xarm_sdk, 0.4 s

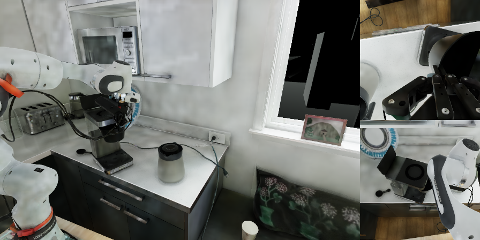R 432 -82 292, 6 25 -97, 24 94 25, 5. Camera -283 -719 693, 86 36 -37, 38 -93 -1
arm.set_servo_cartesian([431.9, -81.9, 291.6, 165.2, -0.3, 165.6])
arm.set_gripper_position(48)

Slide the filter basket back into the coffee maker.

arm.set_servo_cartesian([437.8, -86.0, 297.9, 165.7, 0.3, 164.7])
arm.set_gripper_position(0)
